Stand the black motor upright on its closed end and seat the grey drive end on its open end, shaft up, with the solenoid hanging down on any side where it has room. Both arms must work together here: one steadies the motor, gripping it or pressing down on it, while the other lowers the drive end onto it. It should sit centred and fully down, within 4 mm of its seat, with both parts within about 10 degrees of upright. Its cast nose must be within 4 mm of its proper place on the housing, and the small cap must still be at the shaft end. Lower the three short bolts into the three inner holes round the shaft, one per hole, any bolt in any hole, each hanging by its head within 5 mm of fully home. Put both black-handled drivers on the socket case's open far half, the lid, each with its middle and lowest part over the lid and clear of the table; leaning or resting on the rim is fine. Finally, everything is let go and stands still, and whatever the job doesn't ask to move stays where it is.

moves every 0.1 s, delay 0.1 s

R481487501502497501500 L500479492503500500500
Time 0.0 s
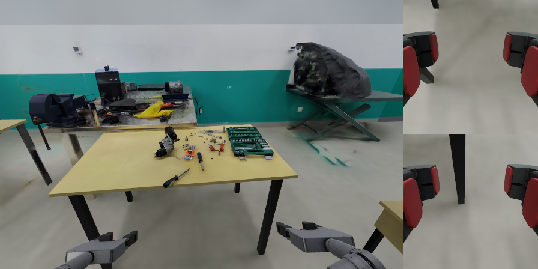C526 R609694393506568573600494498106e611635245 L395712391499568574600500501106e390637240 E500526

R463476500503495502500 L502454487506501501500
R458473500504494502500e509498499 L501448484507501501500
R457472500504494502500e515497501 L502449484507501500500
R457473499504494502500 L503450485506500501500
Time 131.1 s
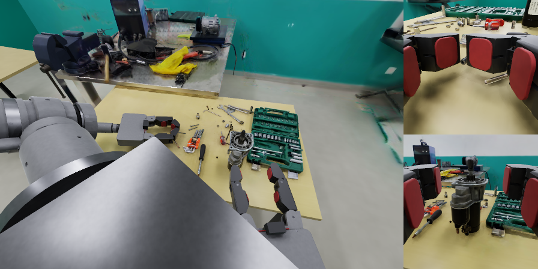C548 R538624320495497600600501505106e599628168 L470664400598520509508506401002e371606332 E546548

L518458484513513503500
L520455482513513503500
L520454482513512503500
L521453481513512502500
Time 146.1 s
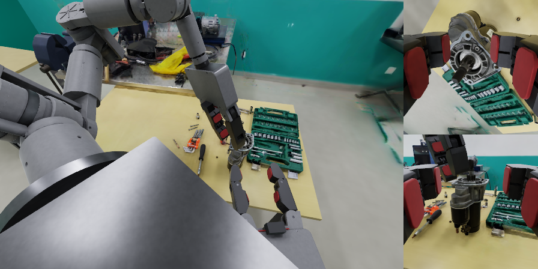C548 R538624320495497600600501505106e599628168 L523627354535592483454533582071e417537379 E546548

L500478499
L500474499500500500513
L500474500500500500513
L491475509496497499531
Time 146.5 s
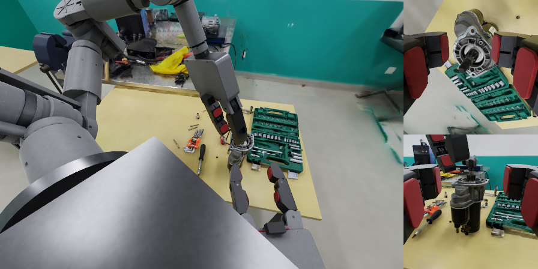C548 R538624320495497600600501505106e599628168 L523618355535592483453533582073e417534379 E546548

L482476518492493498537
L487486513495495499508
L497497504
L500500499
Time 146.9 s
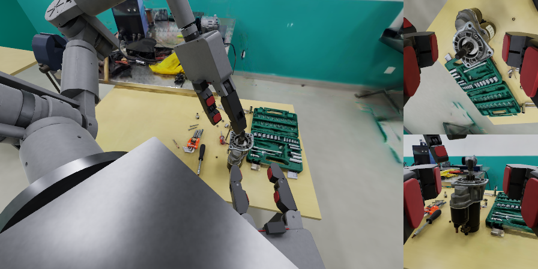C548 R538624320495497600600501505106e599628168 L518611360538590480448539576106e412535378 E546548

hold
L499500502499498500500e496502500
L497501507496494499500e490505500
L495501514492489498500e481509499
L492501521488484497500e474513497
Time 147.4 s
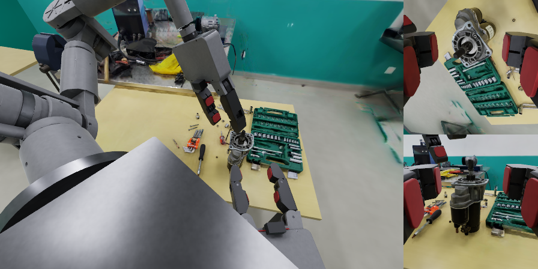C548 R538624320495497600600501505106e599628168 L518611361540589478445542572106e409536378 E546548

L489502527484479496500e468518495
L487504532481475496500e463523492
L484505536478472495500e460527488
L480508539475470493500e456532483
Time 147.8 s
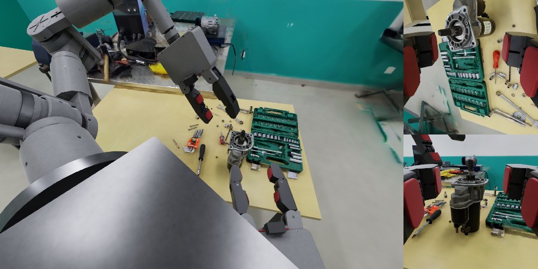C548 R538624320495497600600501505106e599628168 L512612374553580472429560538106e395545375 E546548

L477511543473467491500e455536478
L473516544471466490500e456540472
L470520544470466490500e460542468
L465530540468466490500e464543464
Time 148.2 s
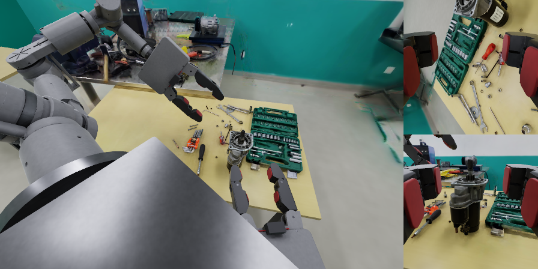C548 R538624320495497600600501505106e599628168 L502618392576560475435572475106e377560365 E546548

L465530537469466487500e469548459
L464536532469467487500e475546457
L464541525469470488500e482543457
L466545518471472488500e489541458
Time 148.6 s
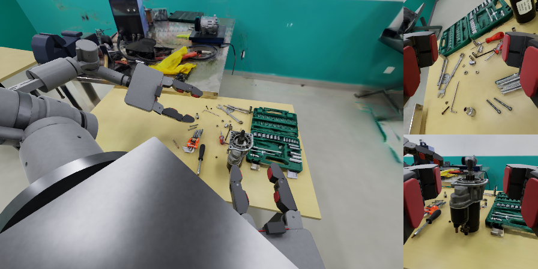C548 R538624320495497600600501505106e599628168 L486633406592538494473554421106e365578348 E546548

L470546511473475488500e493537459
L474545505476478489500e498533463
L480540500479482491500e500527467
L485533498483486493500e502521473
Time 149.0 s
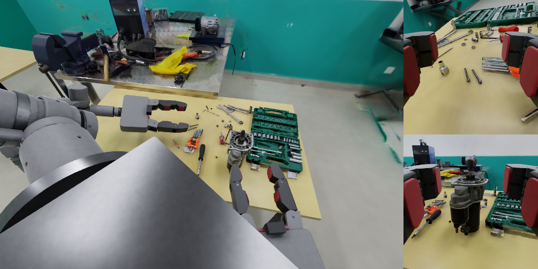C548 R538624320495497600600501505106e599628168 L474652410596524516511521403106e362593332 E546548

L491525496488490495500e502515480
L495514497493494497500e501509487
L498504499497497498500e501503495
hold
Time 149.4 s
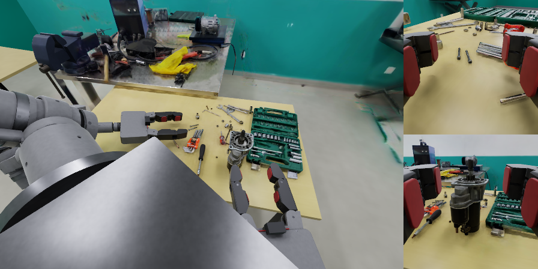C548 R538624320495497600600501505106e599628168 L471661408595521525525504403106e363599324 E546548

hold
hold
hold
L501501500500500500489
L502502501500501500489
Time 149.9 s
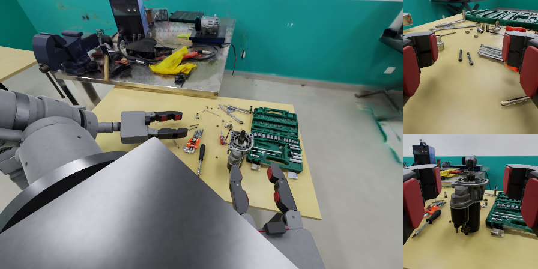C548 R538624320495497600600501505106e599628168 L471661409595520526525504403098e363599324 E546548

L503502501
L503503501e507513492
L503503501e508515490
L503503500
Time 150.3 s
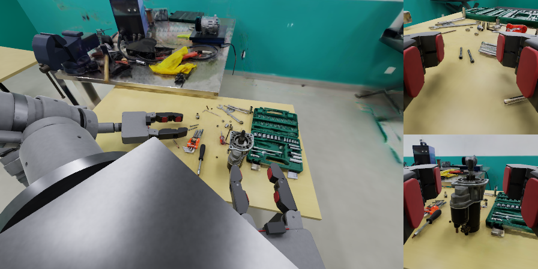C548 R538624320495497600600501505106e599628168 L472663409595521525525504403092e364602324 E546548

L503502500500500500494
L503502500500500500487
L503502501
L503502501500500500506
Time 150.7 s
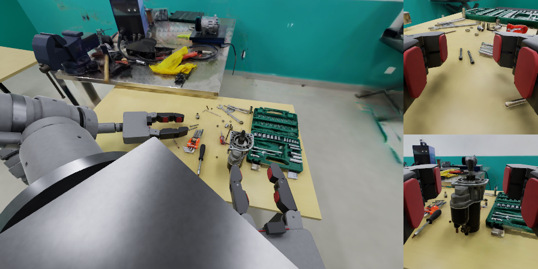C548 R538624320495497600600501505106e599628168 L473662410595520525525504403084e366604323 E546548

L503503501e504506496
L502502501e504506496
L502502500500500500496
L503502500500500500489
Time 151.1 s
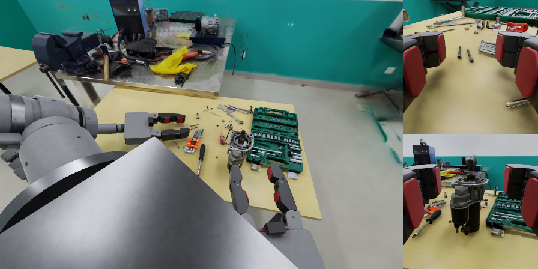C548 R538624320495497600600501505106e599628168 L474664410595521525525504403081e367606323 E546548

L503503501
L503502501500500500507
L503502501
L502502500
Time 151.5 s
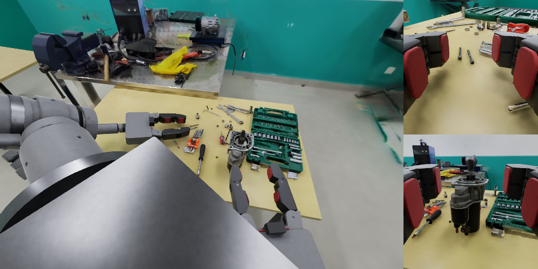C548 R538624320495497600600501505106e599628168 L475664410595520525525504403072e368606323 E546548

L502502500500500500492
L503502501500500500495
L503502501500500500511
L503503501
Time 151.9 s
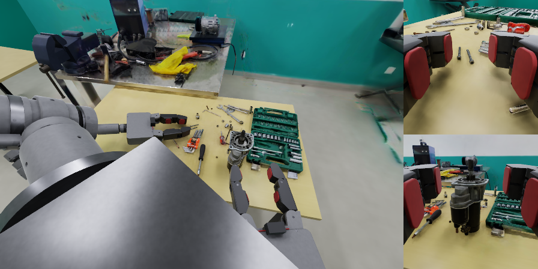C548 R538624320495497600600501505106e599628168 L476665410595520525525504403060e368607324 E546548

L503503501500500500507
L502502500500500500506
L502501500500500500486
L503502501500500500491
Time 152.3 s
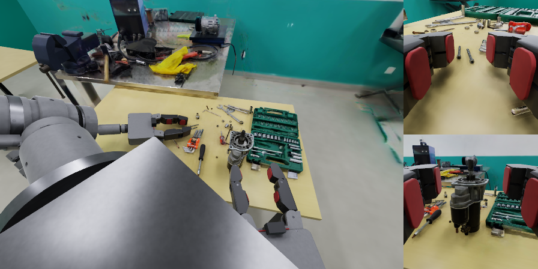C548 R538624320495497600600501505106e599628168 L477666410595520525525504403046e369607324 E546548

L503503501500500500514
L503503501
L503502501
L502501501500500500506
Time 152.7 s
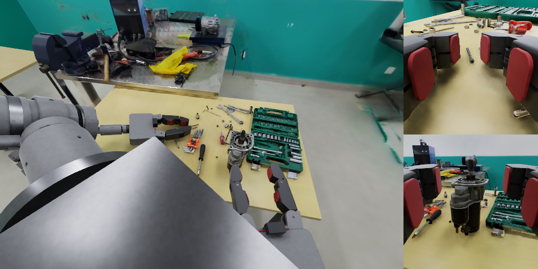C548 R538624320495497600600501505106e599628168 L478667411595520525525504403046e370608325 E546548

L502502500
L502503500
L501503500
L500503500500500500507
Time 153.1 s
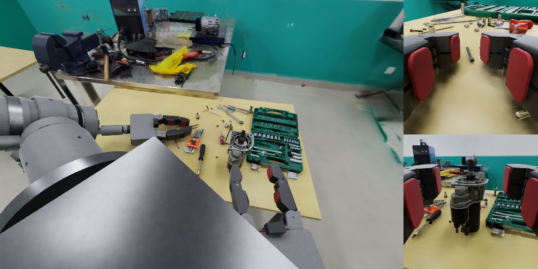C548 R538624320495497600600501505106e599628168 L479668411595520525525504403047e370608325 E546548

L500504500
L501504500
L501503500
L500503500501500500508
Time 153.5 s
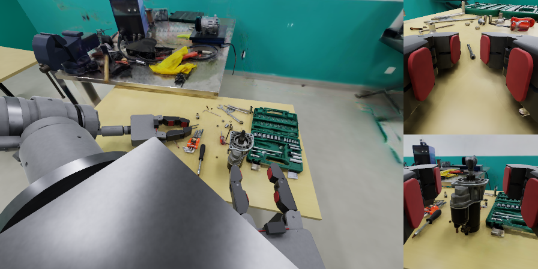C548 R538624320495497600600501505106e599628168 L479669411595520525525504403046e371609326 E546548

L500504500
L500504500
L500504500
L500505500
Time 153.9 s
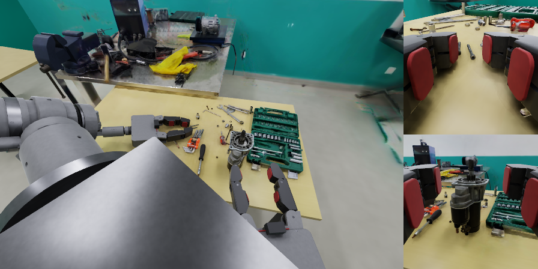C548 R538624320495497600600501505106e599628168 L479669412595519525525504403048e372610326 E546548

L500500500
L500500500
L500502499
L500500500
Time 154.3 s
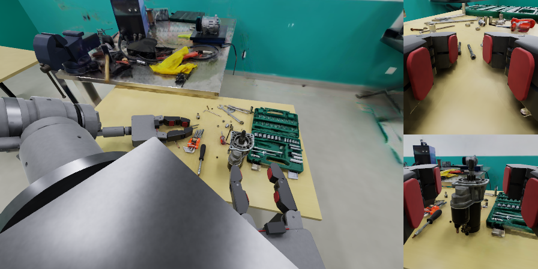C548 R538624320495497600600501505106e599628168 L480669412595519525525504403048e372610326 E546548

L499500500
L500499500
hold
hold
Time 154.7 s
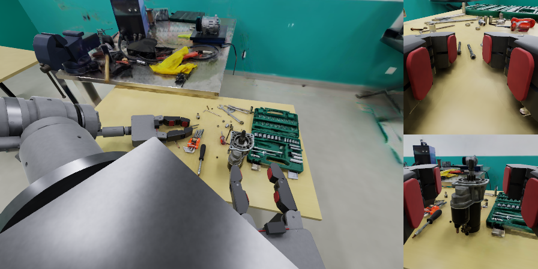C548 R538624320495497600600501505106e599628168 L480669411595519525525504403049e372610326 E546548

hold
hold
L502499500
L503499500
